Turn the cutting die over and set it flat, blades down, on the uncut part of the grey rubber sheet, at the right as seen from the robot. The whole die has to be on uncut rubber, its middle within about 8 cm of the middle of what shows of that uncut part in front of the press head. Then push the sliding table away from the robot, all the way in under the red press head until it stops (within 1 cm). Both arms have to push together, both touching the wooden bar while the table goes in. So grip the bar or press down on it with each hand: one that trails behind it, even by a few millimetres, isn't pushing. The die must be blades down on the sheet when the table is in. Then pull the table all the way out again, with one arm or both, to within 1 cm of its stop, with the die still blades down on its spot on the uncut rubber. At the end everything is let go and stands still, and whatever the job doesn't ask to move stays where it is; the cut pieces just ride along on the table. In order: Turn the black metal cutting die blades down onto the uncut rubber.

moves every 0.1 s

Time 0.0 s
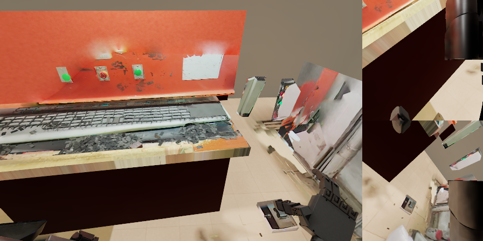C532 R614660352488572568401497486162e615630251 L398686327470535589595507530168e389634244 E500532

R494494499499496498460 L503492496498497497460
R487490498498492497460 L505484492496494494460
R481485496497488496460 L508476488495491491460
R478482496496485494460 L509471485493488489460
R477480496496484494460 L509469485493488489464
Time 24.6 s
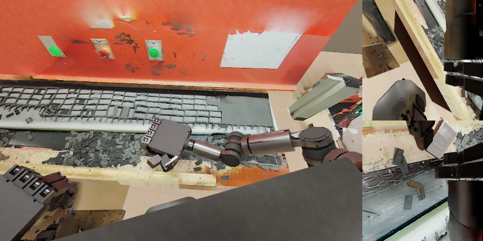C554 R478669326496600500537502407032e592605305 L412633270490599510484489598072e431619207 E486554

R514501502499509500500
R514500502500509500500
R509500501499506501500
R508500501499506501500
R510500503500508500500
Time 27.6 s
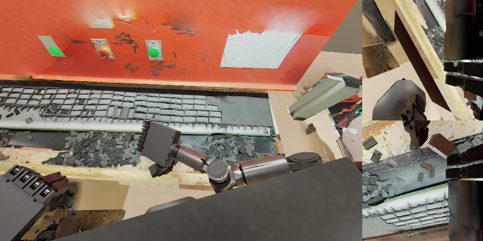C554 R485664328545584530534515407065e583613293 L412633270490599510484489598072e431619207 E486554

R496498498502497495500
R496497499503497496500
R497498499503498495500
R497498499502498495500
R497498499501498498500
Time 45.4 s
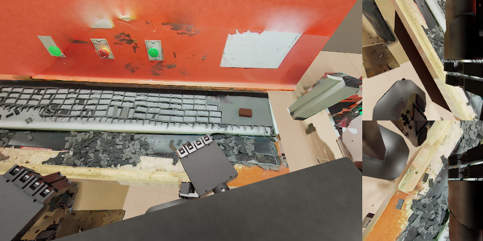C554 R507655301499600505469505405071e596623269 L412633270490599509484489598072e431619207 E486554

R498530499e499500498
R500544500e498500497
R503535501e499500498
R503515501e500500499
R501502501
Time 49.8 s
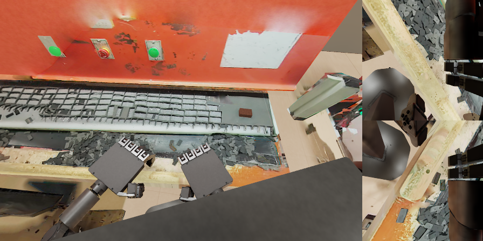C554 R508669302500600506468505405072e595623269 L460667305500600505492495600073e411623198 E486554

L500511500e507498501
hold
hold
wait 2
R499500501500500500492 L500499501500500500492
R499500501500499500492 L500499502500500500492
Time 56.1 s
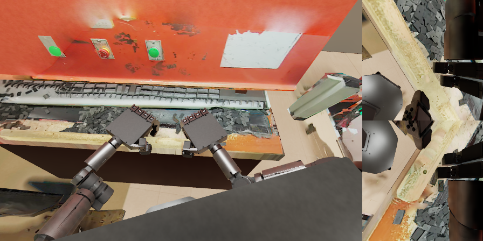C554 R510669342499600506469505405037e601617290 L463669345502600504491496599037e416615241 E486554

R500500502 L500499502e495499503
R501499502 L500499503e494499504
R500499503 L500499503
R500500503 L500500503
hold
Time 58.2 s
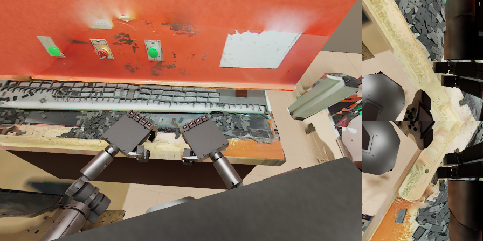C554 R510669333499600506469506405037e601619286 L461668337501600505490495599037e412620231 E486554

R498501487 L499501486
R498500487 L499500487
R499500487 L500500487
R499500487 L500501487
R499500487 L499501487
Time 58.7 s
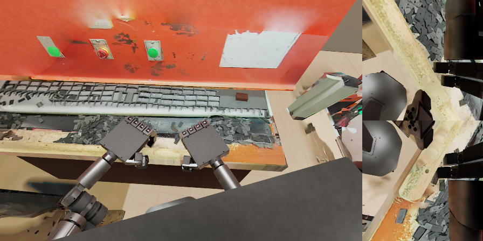C554 R509669327499600506469506405037e600620283 L461668330501600505490495599037e411622224 E486554

R499500486 L499501486
R499500486 L500501486
R499501487 L500501487
R499500487 L499500487
R499500487 L499500487
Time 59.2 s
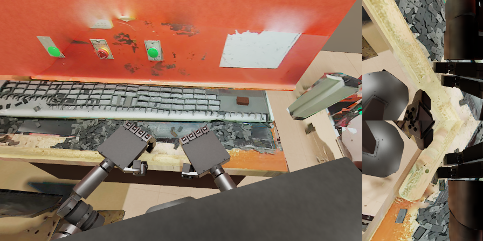C554 R509669320499600506469506405037e599621279 L460668324501600505490495599037e409624217 E486554

R499500487 L500501486
R499500487 L500500487
R499501487 L499501487e494501489
R498500487 L499501487
R498500487 L500500487
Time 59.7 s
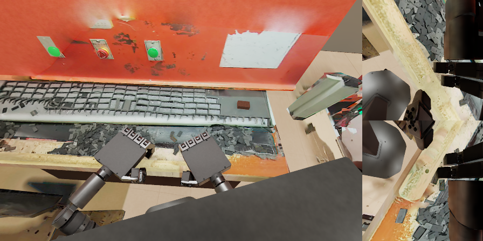C554 R509669313499600506469506405037e598622276 L460668317501600505490495599037e407624211 E486554

R499500492 L500500492
R500500493 L500500493
R500500492 L500500491
R499500491 L500501491
R499500492 L500500492
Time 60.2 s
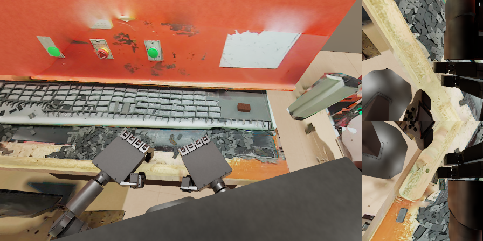C554 R508669309499600507468506405037e597623273 L459668313501600505490495599037e407624206 E486554

R499500493 L500500493
R499500493 L500500493
R499500494 L500500494
R499500494 L500501494
R499500494 L500500495
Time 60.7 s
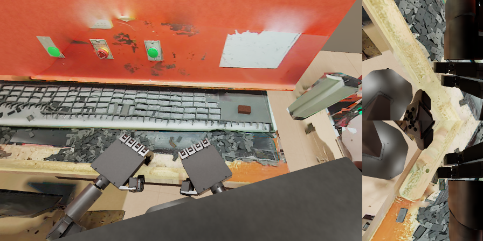C554 R508669306499600507468506405037e596623271 L459668310501600505490495599037e407624203 E486554

R499500495 L500500495
R500500496 L500500495
R500500496 L500500496
R499500496 L500500497
R499500497 L500500497
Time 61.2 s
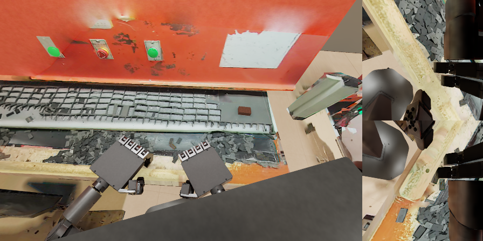C554 R508669305499600507468506405037e596623270 L459668308501600506490495599037e407624201 E486554

R500500497 L500500497
R500500497 L500500498
R499500498 L500499498
R499500498 L500500497
R500500497 L500500497
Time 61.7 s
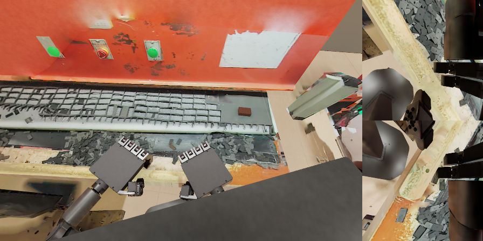C554 R508669303499600507468506405037e596623269 L459668307501600506490495599037e406624200 E486554

R500500497 L500500497
R499500497 L500500497
R499500497 L500500497
R500500497 L500500498
R500500497 L500500498
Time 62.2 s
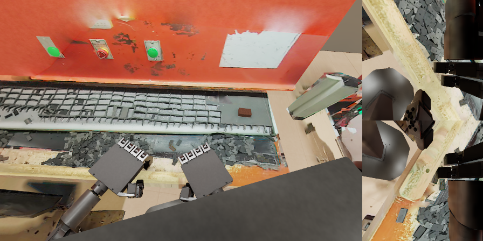C554 R508669302499600507468506405037e595623269 L459668306501600506490495599037e406623199 E486554

R499500498 L500500498
hold
hold
hold
hold
R500498500500500500533 L500499500500500500533
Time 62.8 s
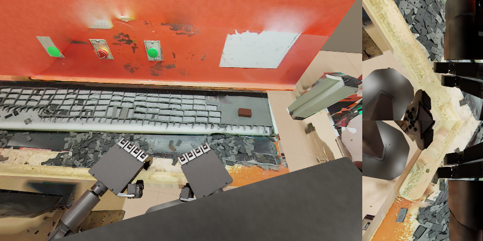C554 R508669302499600507469506405047e595623269 L459668306501600506490495599048e406623199 E486554

R500498500500500500533 L500497500500500500533
R500493500500500500512 L500492501500500500512
R500487501 L500487501
R499477500 L500478500
R500470499 L500470499
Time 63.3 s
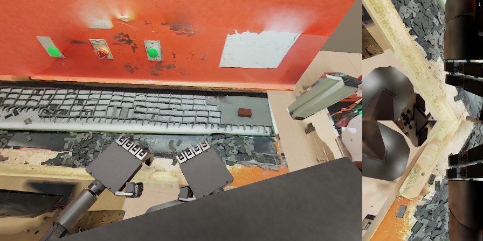C554 R507662300499600506470505405069e595623269 L459662305502600504490497599070e402624198 E486554

R499466490 L500465490
R498466481 L499464481
R498481487 L499480487
R499495496 L500495497
hold
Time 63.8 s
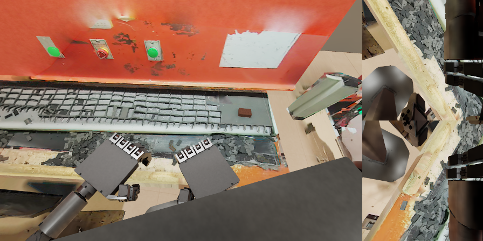C554 R506650296497600506470505405069e594623267 L459651300502600504490496599070e392623197 E486554

hold
hold
hold
hold
hold
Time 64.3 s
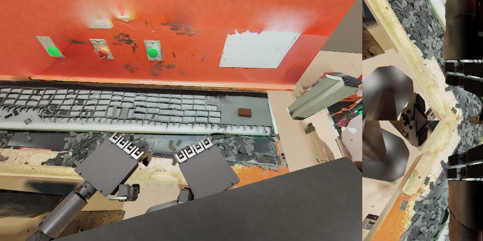C554 R506650296498600506470505405069e594623267 L459651300502600504490496599070e392623197 E486554

hold
hold
hold
hold
hold
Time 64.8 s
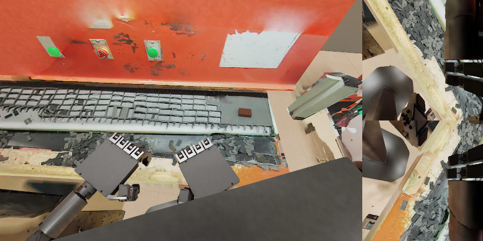C554 R506650296498600506470505405069e594623267 L459651300502600504490496599070e392623197 E486554

hold
hold
hold
hold
hold
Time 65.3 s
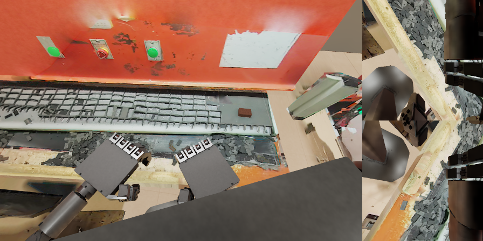C554 R506650296498600506470505405069e594623267 L459651300502600504490496599070e392623197 E486554

done
